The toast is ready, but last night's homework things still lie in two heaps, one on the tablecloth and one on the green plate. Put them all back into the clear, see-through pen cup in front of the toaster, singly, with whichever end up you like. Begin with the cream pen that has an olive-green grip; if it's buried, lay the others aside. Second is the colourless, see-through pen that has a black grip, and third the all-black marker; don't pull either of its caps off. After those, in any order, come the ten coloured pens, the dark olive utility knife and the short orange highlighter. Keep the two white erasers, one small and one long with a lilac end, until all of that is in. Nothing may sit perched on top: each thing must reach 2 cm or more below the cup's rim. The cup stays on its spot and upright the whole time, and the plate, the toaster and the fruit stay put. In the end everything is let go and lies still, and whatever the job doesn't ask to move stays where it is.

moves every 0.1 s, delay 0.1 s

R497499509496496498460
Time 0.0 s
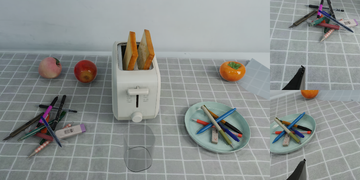C544 R590599290509539592597518482100 L439600285507545589599489497100

R493498519491493497460
R489495531487490494460
R486488539487488492460
R485488543486486492471
R484490544485485492488
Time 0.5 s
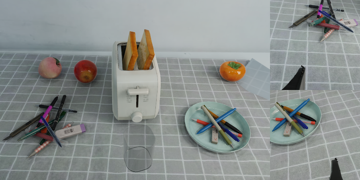C544 R587599298504554584599510488032 L439600285507545589599489497100

R484493544484484493500
R484495543484484494500
R484498542482484494500
R485500542481485493500
R490501528487490494500
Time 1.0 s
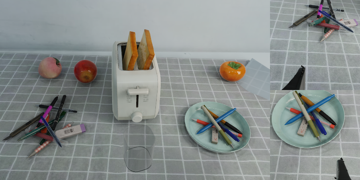C544 R580596315494572569600500508025 L439600285507545589599489497100

R490502528487490494500
R488503531484489493500
R491502526488492494500
R490504527487491494500
R489506531485490494500
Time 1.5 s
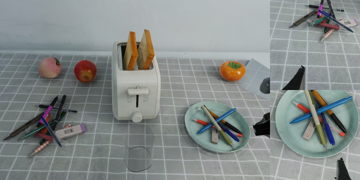C544 R576597327493585553597495522025 L439600285507545589599489497100

R491505525487492495500
R490506526487490494500
R489508530485489494500
R491507525487490495500
R491507523488491495500
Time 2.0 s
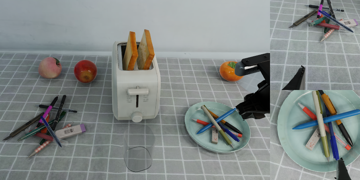C544 R571599339493593535594494534025 L439600285507545589599489497100

R492507521488491495500
R492506521488492495500
R494506517490493496500
R495505513491494497500
R496505511493494497500
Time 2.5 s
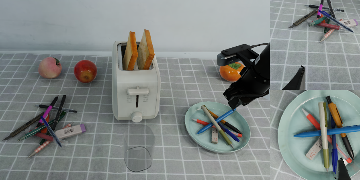C544 R568601348495598521590496543025 L439600285507545589599489497100

R496504509494495498500
R496504508495496498500
R497504508495496498500
R497504508495496498500
R497503507495496498500
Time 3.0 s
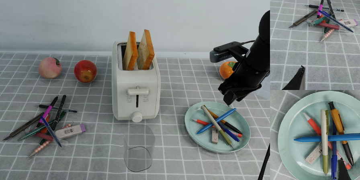C544 R567602352495599515588497547025 L439600285507545589599489497100

R498503504496497498500
R499502502497498498500
R500502500498498498500
R500502500
R500502500
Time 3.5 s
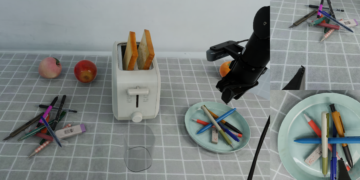C544 R566602354496599511587498549025 L439600285507545589599490497100

R500502500
hold
hold
hold
hold
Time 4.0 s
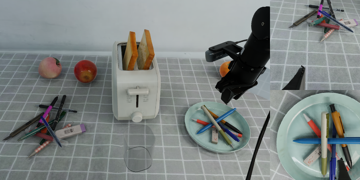C544 R566603354497599511586497550025 L439600285507545589599490497100

hold
R493508502499499501500
R486515504
R479525506497498501500
R477528507497499501500
R482522508
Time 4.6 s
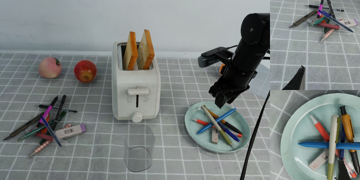C544 R562608354497600507585499553025 L439600285507545589599490497100

R488520507500501501500
R493518506
R495518506500501501500
R496515504
R497514502
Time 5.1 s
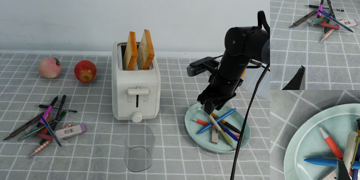C544 R558617356497600505584500554025 L439600285507545589599490497100

R497511503
R498510503
R498511501
R499512500
R499513499
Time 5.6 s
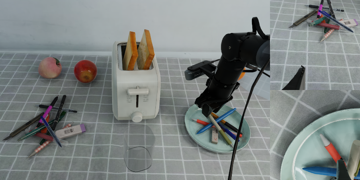C544 R558620357497600505584500554025 L439600285507545589599490497100

R499510499
R499507499
R499505498
R499504498
R499504498
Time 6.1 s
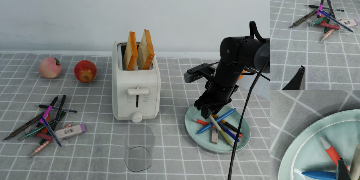C544 R558623357497600505584500554025 L439600285507545589599490497100

R499502499
hold
hold
hold
hold
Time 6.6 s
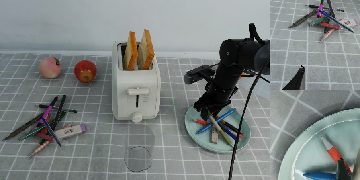C544 R558624356497600505585500553025 L439600285507545589599490497100

hold
R500499500500500500495
R500499500500500500495
R500499500500500500494
R500499500500500500494
R500499500500500500494
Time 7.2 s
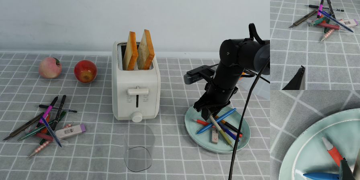C544 R558624356497600505585500553019 L439600285507545589599490497100

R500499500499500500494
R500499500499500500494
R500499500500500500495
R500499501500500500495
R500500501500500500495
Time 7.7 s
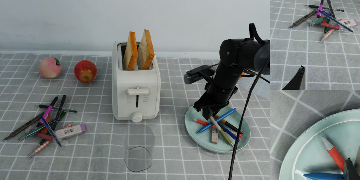C544 R557624357497600505585500553010 L439600285507545589599490497100

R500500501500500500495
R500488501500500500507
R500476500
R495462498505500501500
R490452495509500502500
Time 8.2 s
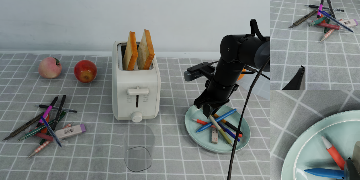C544 R557620357497600505585501553008 L439600285507545589599490497100

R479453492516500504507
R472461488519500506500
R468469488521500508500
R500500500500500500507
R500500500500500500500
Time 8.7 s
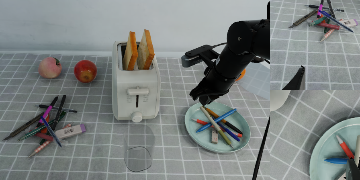C544 R548604353490597523585496553005 L439600285507545589599490497100

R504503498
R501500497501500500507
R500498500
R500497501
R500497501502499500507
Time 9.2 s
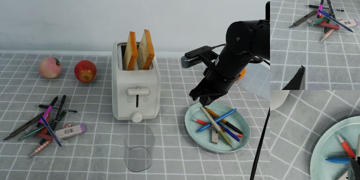C544 R549606353491597520585497553001 L439600285507545589599490497100

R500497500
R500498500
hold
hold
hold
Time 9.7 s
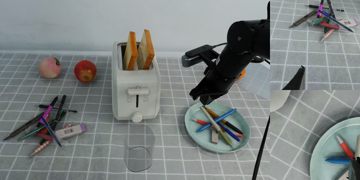C544 R549605353491597522585496552000 L439600285507545589599490497100

hold
R509499500498499499525
R517499500497499498525
R524498500495498498514
R528498502495499498500
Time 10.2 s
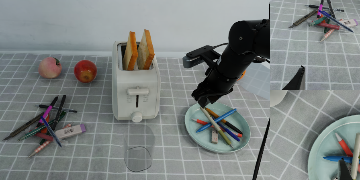C544 R551605352492598520584496554023 L439600285507545589599490497100

R525498502495499498500
R521501501495499498500
R514503500495500499500
R512504500495500499500
R511504500496500500500
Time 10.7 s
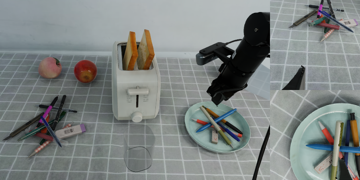C544 R559603353494598517582496556024 L439600285507545589599490497100

R512504500496500500500
R512503501496500500500
R512503501496500500500
R510503500496500500500
R507504500497501500500
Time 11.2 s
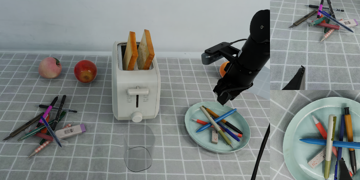C544 R563603353494599514582497558024 L439600285507545589599490497100

R504504500497501500500
R503504500
R503504500
R503504500
R502503500
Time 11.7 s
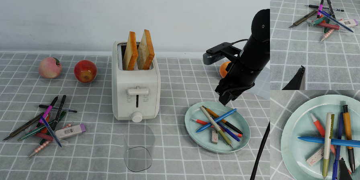C544 R564603353494599513582497558024 L439600285507545589599490497100

R501502500
hold
hold
hold
R494507503499501500500
R487513505498502499500
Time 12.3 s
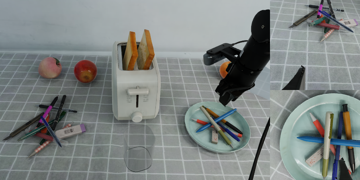C544 R564604353494599512582498557024 L439600285507545589599490497100

R480523507497502498500
R477527506496502498500
R482522505497501498500
R489520504498501498500
R494518503
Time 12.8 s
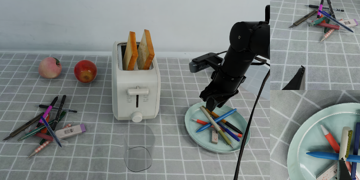C544 R558613355495600506584501555024 L439600285507545589599490497100

R496517503500500498500
R497514503
R497514501500499498500
R498513501
R498512500
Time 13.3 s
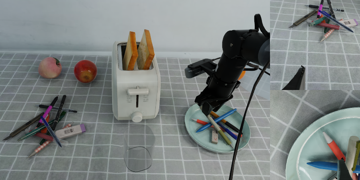C544 R557618356496600505584501554024 L439600285507545589599490497100

R499512500499499498500
R499512499
R499512499
R498508500
R498505500
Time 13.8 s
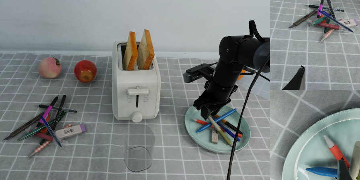C544 R557622356497600503584501554024 L439600285507545589599490497100

R498504499
R499503499
R499503499
R499503499
R500502499
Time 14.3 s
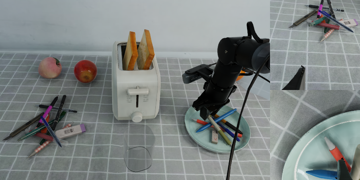C544 R557623356498600504584500554024 L439600285507545589599490497100

hold
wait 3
R500502500
R500503500
R500503500
R500502500
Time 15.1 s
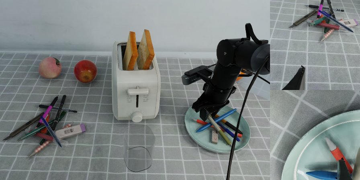C544 R557624356498600504584499555024 L439600285507545589599490497100

hold
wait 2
R500500500500500500495
R499500500500500500495
R499500500500500500494
R500500500500501500494
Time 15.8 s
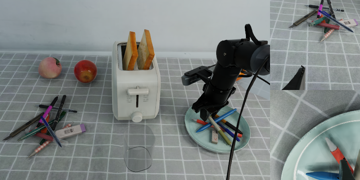C544 R557624356498600504584500555019 L439600285507545589599490497100

R500500500500500500494
R500500500500500500494
R500500500500500500495
R500500500500500500495
R500500500500500500495
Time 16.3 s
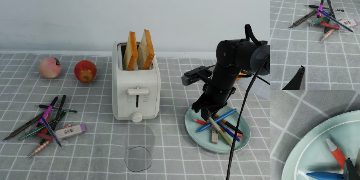C544 R557624356498600504584500554010 L439600285507545589599490497100

R500500500500500500495
R500500500500500500495
R500488500501500501507
R500476500
R495460499506500502500
